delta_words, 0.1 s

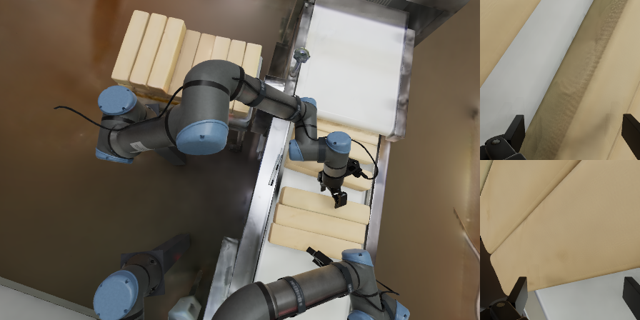R 326 917 -189, -54 72 43, 48 68 -55, 87. L 421 920 21, 22 79 -58, 29 -62 -73, 88. Camera 969, 6 98 19, 100 -6 0

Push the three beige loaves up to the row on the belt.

R left 2 up 5 near 18 tipnear 2 ccw 7 tipright 11 close 1 L right 3 up 42 away 5 tipaway 0
